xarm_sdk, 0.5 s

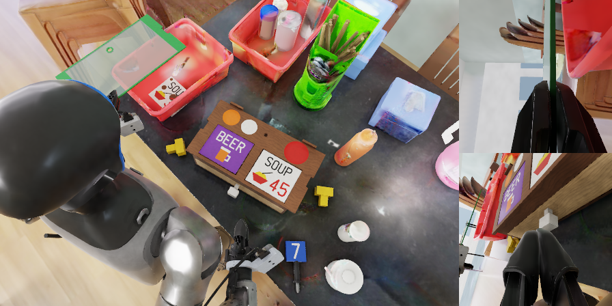R 83 -187 106, 89 38 -24, 0 -53 -85, 0. L 235 252 138, 93 38 -3, -3 -1 -100, 4. Camera -4 -202 809, 31 15 -94, 43 -90 -1
right.set_servo_cartesian([82.9, -186.8, 106.0, -105.5, -28.1, -59.3])
right.set_gripper_position(0)
left.set_servo_cartesian([234.9, 252.3, 138.4, -91.9, 0.1, -68.0])
left.set_gripper_position(39)

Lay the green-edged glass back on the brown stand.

right.set_servo_cartesian([82.9, -186.8, 106.0, -105.5, -28.0, -59.3])
right.set_gripper_position(2)
left.set_servo_cartesian([222.5, 219.7, 159.6, -88.2, 0.1, -82.2])
left.set_gripper_position(0)
